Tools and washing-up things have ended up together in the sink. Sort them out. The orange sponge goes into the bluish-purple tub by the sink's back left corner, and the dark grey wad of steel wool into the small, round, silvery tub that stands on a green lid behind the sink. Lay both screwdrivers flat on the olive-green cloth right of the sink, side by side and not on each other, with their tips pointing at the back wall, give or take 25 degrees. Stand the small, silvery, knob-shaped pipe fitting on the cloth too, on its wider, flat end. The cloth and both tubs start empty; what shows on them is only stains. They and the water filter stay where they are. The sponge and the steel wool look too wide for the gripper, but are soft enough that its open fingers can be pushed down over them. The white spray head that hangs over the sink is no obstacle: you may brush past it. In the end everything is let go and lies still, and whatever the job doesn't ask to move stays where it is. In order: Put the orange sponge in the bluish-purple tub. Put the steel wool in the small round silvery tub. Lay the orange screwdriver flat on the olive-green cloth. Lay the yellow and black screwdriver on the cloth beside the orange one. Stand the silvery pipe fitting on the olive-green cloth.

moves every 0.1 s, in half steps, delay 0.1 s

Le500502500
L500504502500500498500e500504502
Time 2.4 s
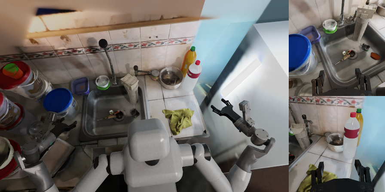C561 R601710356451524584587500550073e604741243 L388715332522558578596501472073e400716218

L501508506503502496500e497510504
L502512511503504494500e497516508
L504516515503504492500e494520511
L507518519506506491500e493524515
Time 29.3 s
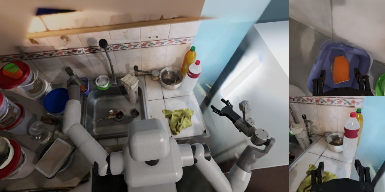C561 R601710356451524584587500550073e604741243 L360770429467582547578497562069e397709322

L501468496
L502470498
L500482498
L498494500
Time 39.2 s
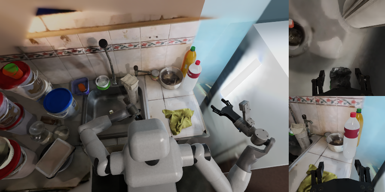C561 R601710356451524584587500550073e604741243 L473816382502596528583483553072e407736320

L505500493497504495500e498516488
L506502489495502495500
L503500492
L501500494496502497500
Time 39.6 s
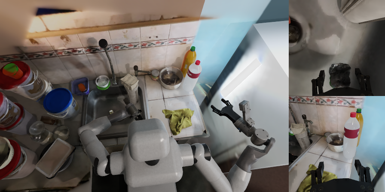C561 R601710356451524584587500550073e604741243 L474816380505596526584482552072e407738319

L503502492
L501500496
L503500494498502498500
L503500492496502497500e500514488
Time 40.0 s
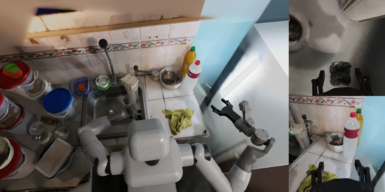C561 R601710356451524584587500550073e604741243 L475816379506597524584482551072e406738318

L503500492496502497500e500516488
L506502491497502495500
L505500493497502495500
L503500492496502497500
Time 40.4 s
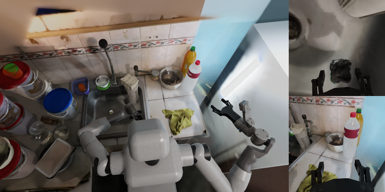C561 R601710356451524584587500550073e604741243 L475816378509597522584481550072e406740317

L503500494496502497500
hold
hold
hold
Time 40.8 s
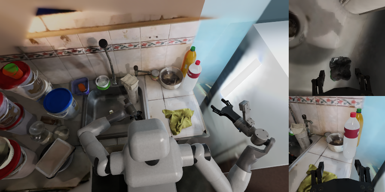C561 R601710356451524584587500550073e604741243 L476815377510597520585481549072e406740317

hold
L501512504
L505522507
L509528508
L507522505
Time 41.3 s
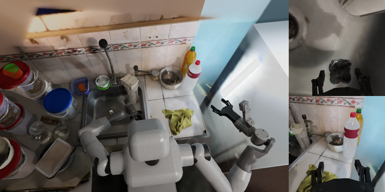C561 R601710356451524584587500550073e604741243 L476818378511597520584480550072e407741317

L504522503
L504526503e512522490
L502530498e512526488
L505528497
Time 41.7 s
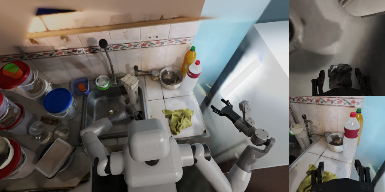C561 R601710356451524584587500550073e604741243 L476823379510597520585481549072e409743317

L504516501
L504506501
L502502498500502500494
L502502498500502500494
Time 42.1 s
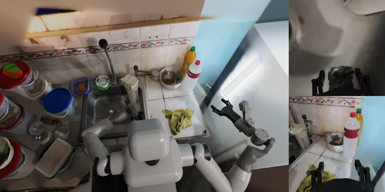C561 R601710356451524584587500550073e604741243 L477825379510597520585481550071e410745316

L502502498500500500488
L502502500500500500489
L500502500500500500492
hold
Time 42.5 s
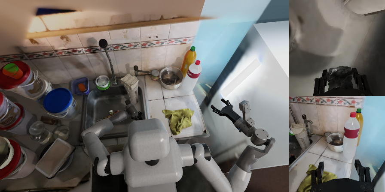C561 R601710356451524584587500550073e604741243 L477825379511597520585481550058e410745316

hold
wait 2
L490500500500514500500
L481500503500528500500
L479498507502520500500
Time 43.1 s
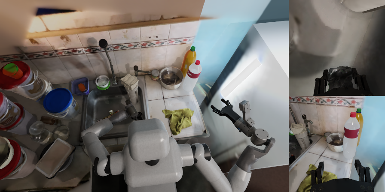C561 R601710356451524584587500550073e604741243 L476826379513597519588480543057e410744316

L479498507502518500500e491500492
L481498505500524500500e491500492
L483498505500522500500
L481498507500518500500
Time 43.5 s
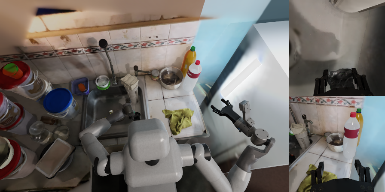C561 R601710356451524584587500550073e604741243 L473826379515597517594480528056e407743315

L483498507500518500500
L483498507502516502500
L485498506502514500500
L489498504500510500500
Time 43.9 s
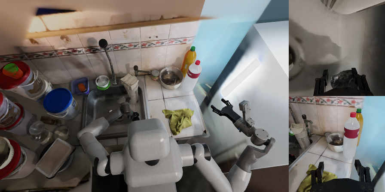C561 R601710356451524584587500550073e604741243 L470826380518597515597480515056e406741315

L491498505500504502516
L499496504500500500516e503506496
L502498502500500500511e503508496
hold
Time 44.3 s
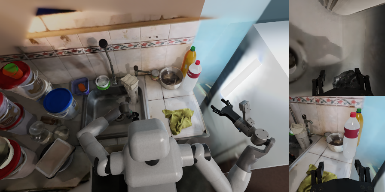C561 R601710356451524584587500550073e604741243 L469826380518597514597481512071e405741315

hold
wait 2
L500498498505500505500
L501498494509500510500
L504500488507500509500
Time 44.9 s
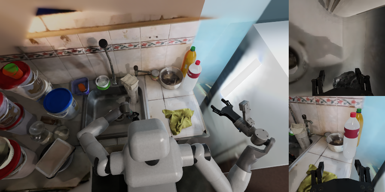C561 R601710356451524584587500550073e604741243 L469825381515597517598483512072e406742315

L502504488507500509500
L504502488507502507500
L506502487505502507500
L502502490503500505500
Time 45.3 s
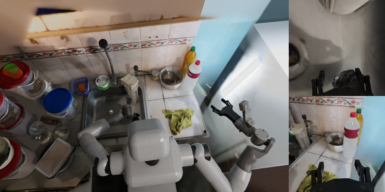C561 R601710356451524584587500550073e604741243 L469825379509597522599488512072e406743314

L503502492503502505500
L502502490505502507500e499492508
L504502488507500509500e500488510
L501498492507502509500
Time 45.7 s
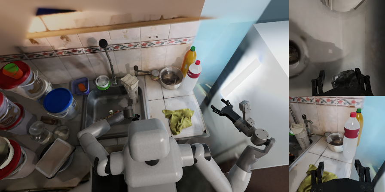C561 R601710356451524584587500550073e604741243 L469826378504597525599492512072e406742314

L503498492507502509500
L503500492507500509500
L506500489507502507500
L506502491e501490508
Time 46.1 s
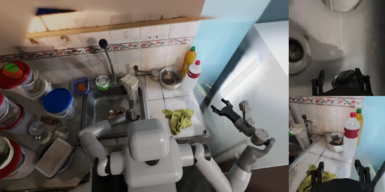C561 R601710356451524584587500550073e604741243 L469825377498595530599499511072e406742316

L505502493e500488510
hold
hold
hold
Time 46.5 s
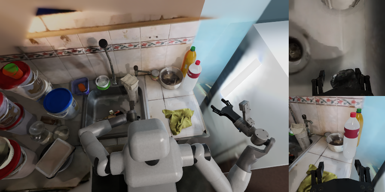C561 R601710356451524584587500550073e604741243 L469826376497595531599500511072e407741317

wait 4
L500502498494486497500
L503502496490472496500
L502502498488466496500
L505502497489468494500e518498515
L505502495492478497500e508492513
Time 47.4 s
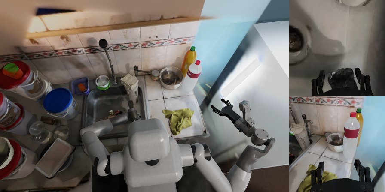C561 R601710356451524584587500550073e604741243 L470826375495597523596498529072e409742318

L503500494498490500500
L504502490
L504504488496496499500
L504504488
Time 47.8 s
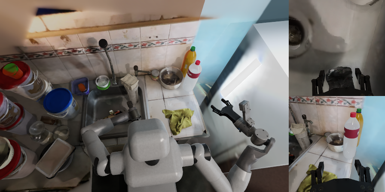C561 R601710356451524584587500550073e604741243 L471826373495598521593497536072e410741319

L503502494
L503502494498498498500
L503502492e497492504
L503502492e497492506
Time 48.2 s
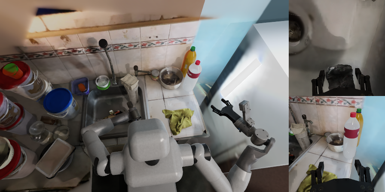C561 R601710356451524584587500550073e604741243 L472827372496598519592497538072e410742319

L501500496500498500500
L503500494
L503500492498498500500
L503502492496498499500
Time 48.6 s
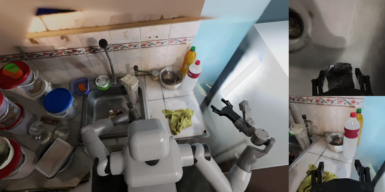C561 R601710356451524584587500550073e604741243 L472827371496598519592496539072e410741319

L503502492498496498500
L503500494
L499502496498502502500
L496504497497506506500
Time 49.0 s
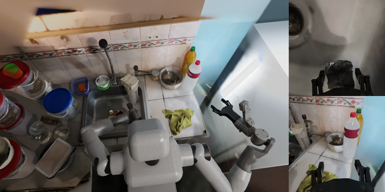C561 R601710356451524584587500550073e604741243 L473827369497598518591496541072e410741319

L494504499497506508500
L496504499
hold
hold
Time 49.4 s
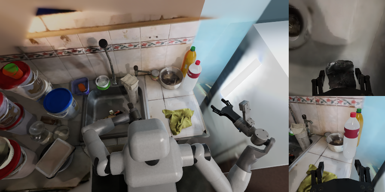C561 R601710356451524584587500550073e604741243 L472827369494599516593499538072e411741320

L498500500500500500494
L500500500500500500494
L500500500500500500488
L500500500500500500488
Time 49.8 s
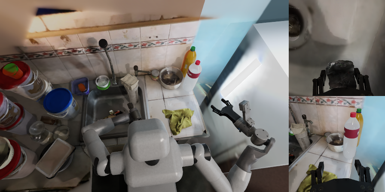C561 R601710356451524584587500550073e604741243 L472827369494599516593499538066e411741320

L500500500500500500488
L500500500500500500491
L500500500500500500494
hold
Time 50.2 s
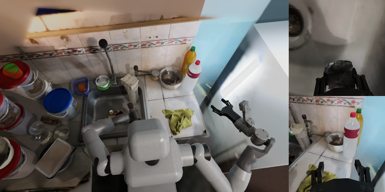C561 R601710356451524584587500550073e604741243 L472827369494599516593500538054e410741320

hold
hold
L500500500500500500507
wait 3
L498488502504504499500
L493478503511508496500
L495482503509506495500
L496480501507506495500
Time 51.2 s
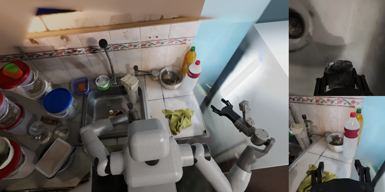C561 R601710356451524584587500550073e604741243 L471825370496598520594497535053e408740318

L497472504511508494500
L495480503509506497500
L500492502e493486505
Le499488508
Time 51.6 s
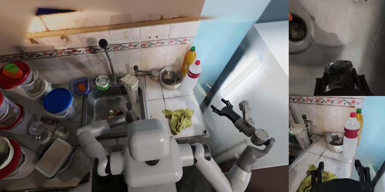C561 R601710356451524584587500550073e604741243 L470822370499597525595493531053e404738316

hold
hold
hold
L486490514504498501500e492488501
L438468553512490502500e470462497
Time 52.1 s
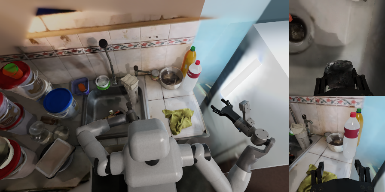C561 R601710356451524584587500550073e604741243 L470821370499597526595493531053e403735317

L376432601525482506500e445428491
L323392635537474510500e429400476
L294354642543468509500e424386459
L282326628548466506500e427386437
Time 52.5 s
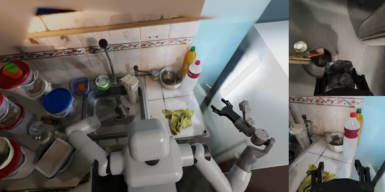C561 R601710356451524584587500550073e604741243 L445806390491590543590489542053e393722313

L288316602548466504500e436400422
L316328568543470499500e451424419
L359360541535476498500e465448429
L412410518523484498500e480470452
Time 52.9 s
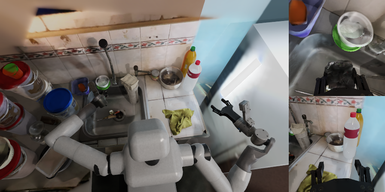C561 R601710356451524584587500550073e604741243 L406772409478573565580475555053e382705300

L465464504508494499500e491488478
L492492499
hold
hold
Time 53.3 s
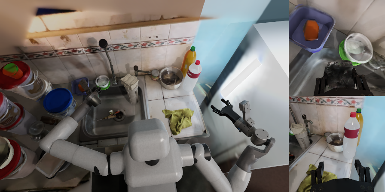C561 R601710356451524584587500550073e604741243 L398764410476569568577471557053e380701296

hold
L499498506e501500504
L496496524499504504500e507500519
L494492550496506510500e517502541
L492488570496508513500e527504559
L499486581493508515500e536506573
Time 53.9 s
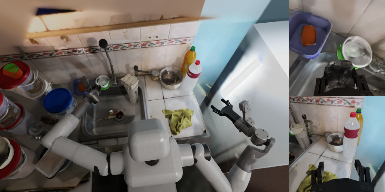C561 R601710356451524584587500550073e604741243 L398763417475569568580476554053e382702301

L502490585491508515500e548510579
L510494585489508514500e555512580
L516502576488506512500e562514577
L520508562486506510500e563516571
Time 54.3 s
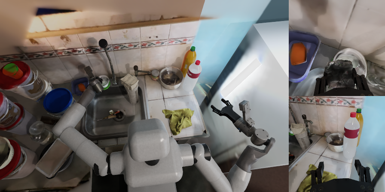C561 R601710356451524584587500550073e604741243 L399761433472571565586488550053e391703316

L522512548485504508500e563516561
L520516536485502506500e556516550
L520516524489502504500e545512536
L510514512494502501500e525508518
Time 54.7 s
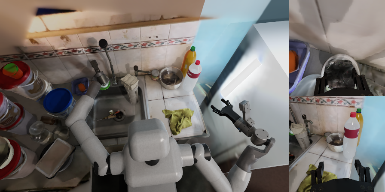C561 R601710356451524584587500550073e604741243 L404764442470575558588498547053e403706327

L501506504e509504508
hold
hold
hold
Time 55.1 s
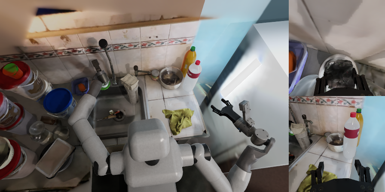C561 R601710356451524584587500550073e604741243 L405765443470577557588500547053e405707329

hold
L498514500
L498524500
L496532497
L496526497
L496526497
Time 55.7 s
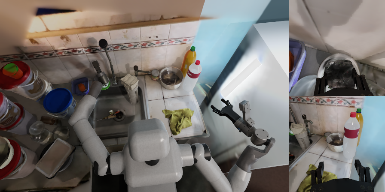C561 R601710356451524584587500550073e604741243 L405769443471576557589499547053e405709329

L496528499
L496532499
L498530500
L498528500
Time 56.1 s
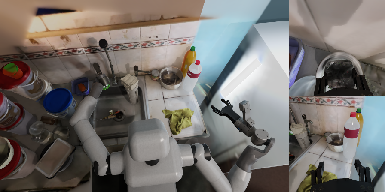C561 R601710356451524584587500550073e604741243 L404774443471576557588499547053e406710329

L498518498500498502518
L498508498500498502518
L500500500500500500513
hold
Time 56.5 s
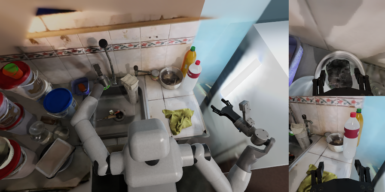C561 R601710356451524584587500550073e604741243 L404777443470576557588500547070e406712329

hold
hold
hold
L498488498
L501476496
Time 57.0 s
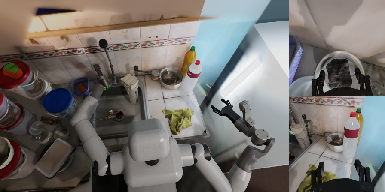C561 R601710356451524584587500550073e604741243 L404776443470576557588500547071e406712329

L503472496
L507470497
L505470495
L505470497
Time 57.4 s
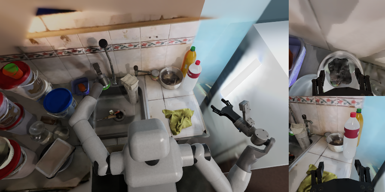C561 R601710356451524584587500550073e604741243 L404772442470577557588500547071e405710329

L505470497500500500494
L505468497500500500494
L505468497500500500488
L502482498500500500488
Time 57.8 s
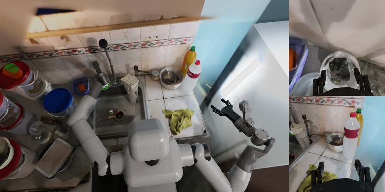C561 R601710356451524584587500550073e604741243 L405766441469577556588500547065e404708328

L504492501500502500488
L502498500500502500488
L502498500502500498488
L502498500500500498491
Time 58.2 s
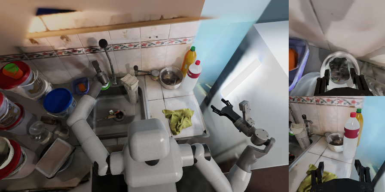C561 R601710356451524584587500550073e604741243 L405765441470577557588500547047e403707328

L502500500500500500495
hold
hold
hold
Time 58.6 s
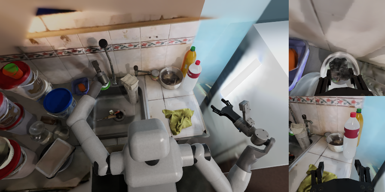C561 R601710356451524584587500550073e604741243 L405764441470576557588500547041e403707328

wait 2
L500500502e498502498
L497502504504504501500e493504493
L492502509508510501500e482510485
L486504510512516502500e474514475
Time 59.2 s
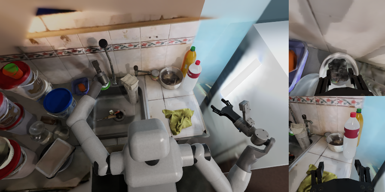C561 R601710356451524584587500550073e604741243 L405764442471575559589499545041e402708327

L488506508514520502500e467518468
L489504504517526505500e462520461
L494502501517530507500e459522455
L497500491517534509500e458522448
